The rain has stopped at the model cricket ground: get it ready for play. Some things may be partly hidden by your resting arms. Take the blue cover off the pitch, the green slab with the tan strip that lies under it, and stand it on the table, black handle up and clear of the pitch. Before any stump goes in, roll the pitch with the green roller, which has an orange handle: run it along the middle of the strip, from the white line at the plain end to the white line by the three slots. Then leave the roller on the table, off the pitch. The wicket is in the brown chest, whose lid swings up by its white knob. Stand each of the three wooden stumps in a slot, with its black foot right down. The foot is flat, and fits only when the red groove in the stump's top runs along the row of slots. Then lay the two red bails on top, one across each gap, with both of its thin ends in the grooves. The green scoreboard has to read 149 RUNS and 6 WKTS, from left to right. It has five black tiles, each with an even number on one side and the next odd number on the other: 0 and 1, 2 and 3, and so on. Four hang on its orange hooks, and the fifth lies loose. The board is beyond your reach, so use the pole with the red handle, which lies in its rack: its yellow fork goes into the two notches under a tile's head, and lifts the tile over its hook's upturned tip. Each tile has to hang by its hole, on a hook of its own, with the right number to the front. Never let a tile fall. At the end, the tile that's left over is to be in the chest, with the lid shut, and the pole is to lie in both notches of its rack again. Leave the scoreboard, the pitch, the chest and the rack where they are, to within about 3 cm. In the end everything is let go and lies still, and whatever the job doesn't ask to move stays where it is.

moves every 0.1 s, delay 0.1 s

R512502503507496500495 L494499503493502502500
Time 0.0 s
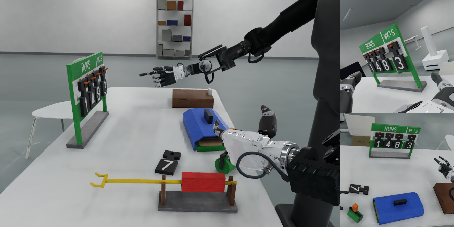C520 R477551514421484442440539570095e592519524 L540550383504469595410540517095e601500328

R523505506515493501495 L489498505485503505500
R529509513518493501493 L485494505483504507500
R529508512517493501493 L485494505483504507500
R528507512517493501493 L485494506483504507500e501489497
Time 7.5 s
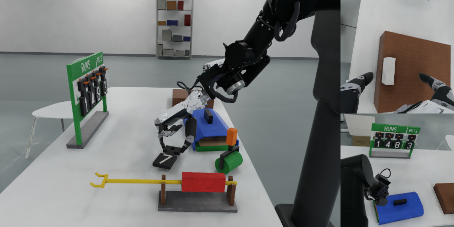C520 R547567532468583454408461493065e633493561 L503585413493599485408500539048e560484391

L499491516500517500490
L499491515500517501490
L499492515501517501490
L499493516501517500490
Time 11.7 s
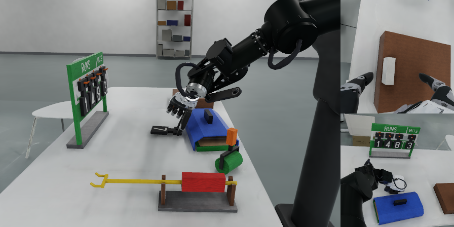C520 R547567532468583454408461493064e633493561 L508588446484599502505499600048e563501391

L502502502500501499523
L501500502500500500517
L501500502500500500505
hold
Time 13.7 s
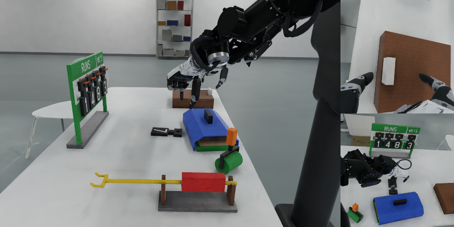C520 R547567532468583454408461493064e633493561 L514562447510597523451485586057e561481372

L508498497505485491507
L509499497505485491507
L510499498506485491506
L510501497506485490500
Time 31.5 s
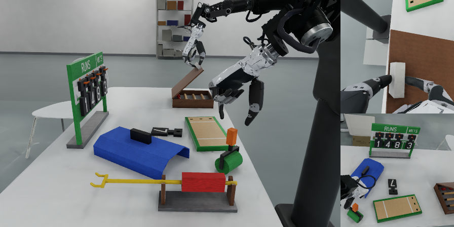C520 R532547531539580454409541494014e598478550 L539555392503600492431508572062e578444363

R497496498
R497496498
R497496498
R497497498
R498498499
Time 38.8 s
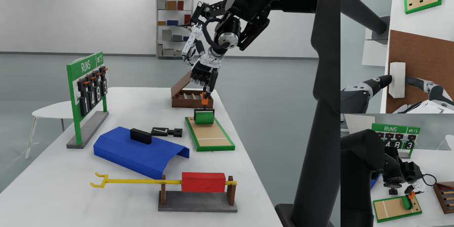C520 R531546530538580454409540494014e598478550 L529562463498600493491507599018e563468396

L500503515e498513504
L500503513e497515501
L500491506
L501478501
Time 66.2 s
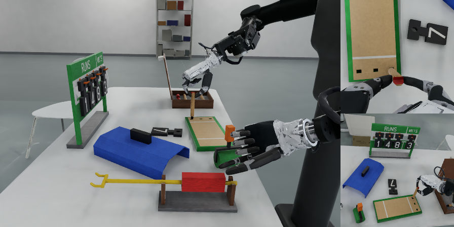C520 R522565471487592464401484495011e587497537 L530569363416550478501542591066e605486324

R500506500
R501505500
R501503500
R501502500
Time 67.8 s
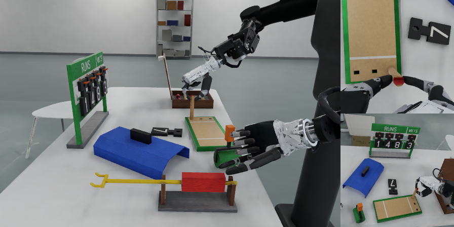C520 R522568471487592464401484495013e587498536 L530569363416550478501542591066e605486324

hold
hold
R500491508
R499482518
R501486529500500498500
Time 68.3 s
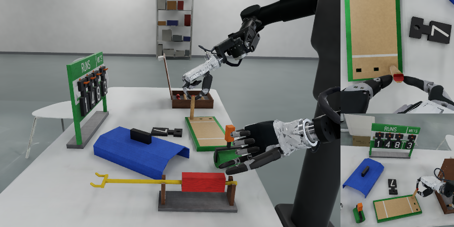C520 R523564475488592463401485494014e589494540 L530569363416550478501542591066e605486324

R505495535500500496500
R507499536501501495500e513481517
R508500536501501494500e513481515
R507498535501500495500
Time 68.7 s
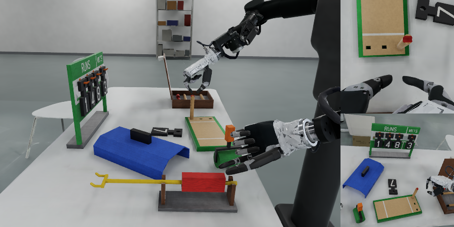C520 R527564489496593464400493493014e595488547 L530569363416550478501542591066e605486324

R507500538501501495500
R504500525501501497500
R504501525501501497500
R508503530500500495500
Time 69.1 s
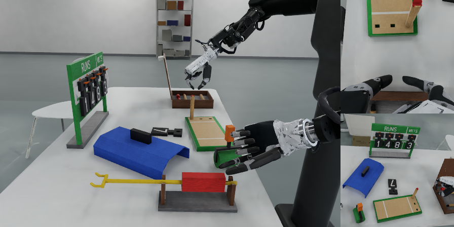C520 R529564498501593464400499493014e599485551 L530569363416550478501542591066e605486324

R508503538501502494500
R505502524501501496500
R504503523501501497515
R507506529501500495515
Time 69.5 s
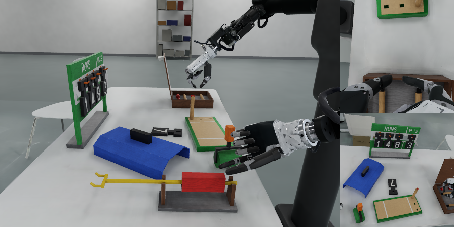C520 R532566510507593465400505494020e603482553 L530569363416550478501542591066e605486324

R509508537501501494508
R505504523500501496500
R505507523501501496500
R507510528501500495500
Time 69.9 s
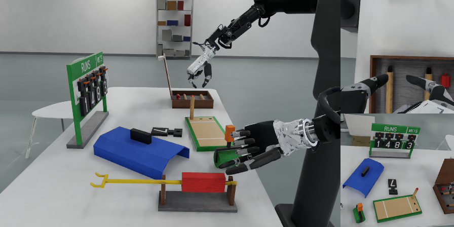C520 R534568521514593466401513494024e605481555 L530569363416550478501542591066e605486324

R508512532501500495500
R505508521500500497500
R505507517500501497500
R505508516500500496500
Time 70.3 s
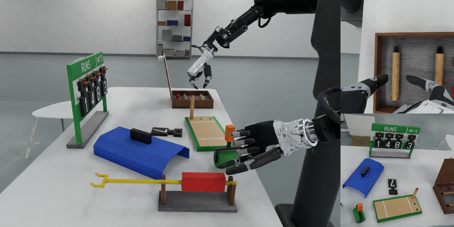C520 R537572531519592466402518494024e606482555 L530569363416550478501542591066e605486324

R505508516501500497500
R503506512501500498500
R503505509
R502504507500500498500
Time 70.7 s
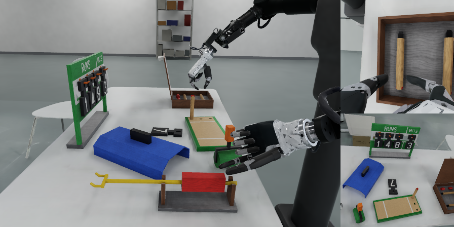C520 R538574536522592467403522494025e605483555 L530569363416550478501542591066e605486324

R502504506
R501503506
R502504506500500499500
R502504506
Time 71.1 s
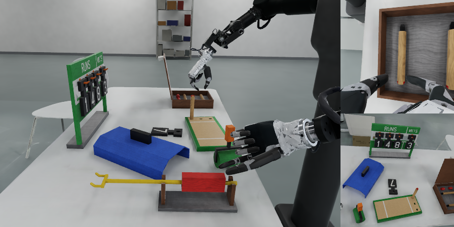C520 R539575539524591467403523495025e605484554 L530569363416550478501542591066e605486324

R502502503
hold
hold
hold
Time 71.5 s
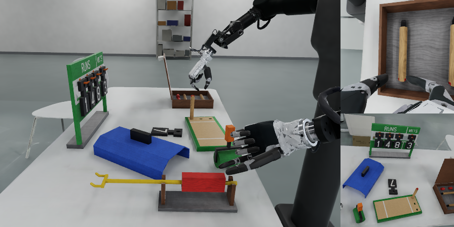C520 R539576540524591467403524495025e605485554 L530569363416550478501542591066e605486324

hold
R500507500500500499496
R500514500
R500518498
R500518498500501499500
R501514498500501500495
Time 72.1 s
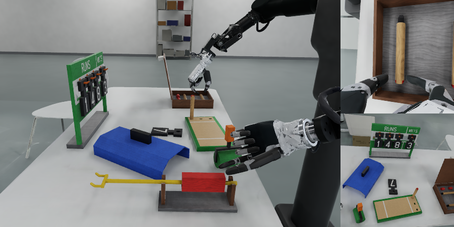C520 R539582540525591467403525495025e603488553 L530569363416550478501542591066e605486324

R502511498500500500495
R502507500500500499494
R501504500500500500495
R502503500500500500492
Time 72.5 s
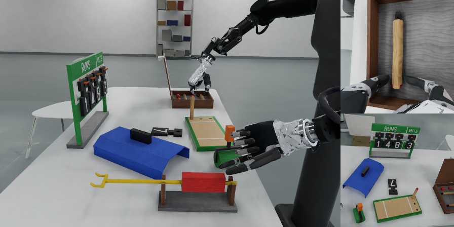C520 R539584540524591467403524495017e602490552 L530569363416550478501542591066e605486324

R502503500500500499492
R501501499500500499495
R501501499500500499495
R501501499500500500495
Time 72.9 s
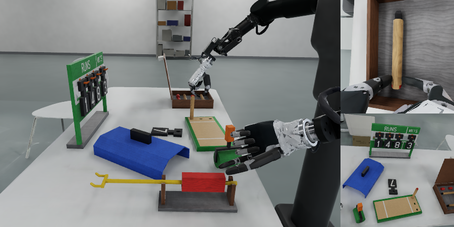C520 R539585540525591467403524495012e602490552 L530569363416550478501542591066e605486324

R499500500500500500505
R498498500
R494498499
R489498499
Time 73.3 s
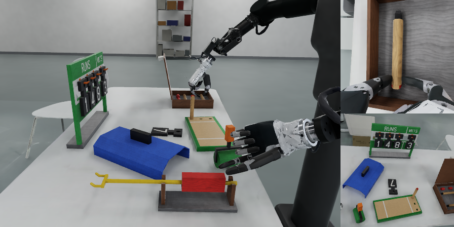C520 R539585540525591467403525496012e601490551 L530569363416550478501542591067e605486324

R486498499
R486498499
R489500499
R493501499
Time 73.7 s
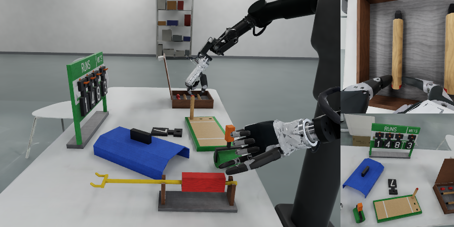C520 R535585540525591467403525496012e599492549 L530569363416550478501542591067e605486324

R496501499500500500514
R498501499500500500514
R499501499500500500505
hold
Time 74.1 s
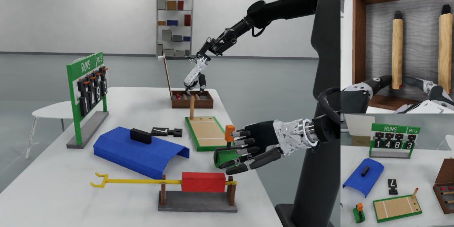C520 R534585540525591467403525496013e598493549 L530569363416550478501542591067e605486324

hold
hold
R500501499498500506500
R500501499497500512500
R503501500496501513500
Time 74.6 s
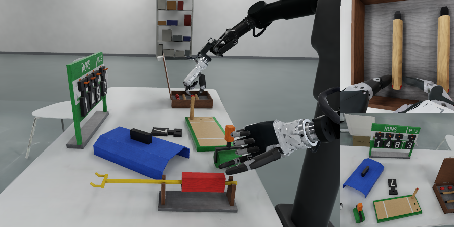C520 R533585540516592465401515495014e601493550 L530569363416550478501542591067e605486324

R503501501495501513500
R503501501495501514500
R503501502495501514500
R503502501497500507496
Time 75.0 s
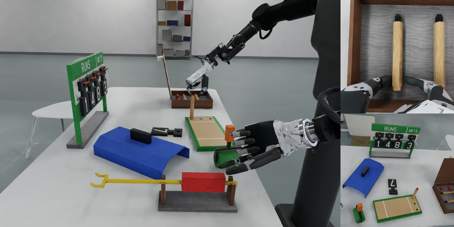C520 R533585539496591458400494495014e606495553 L530569363416550478501542591067e605486324

R502502503
R500501502501501500492
R500501502501501500495
R500501502500500500495
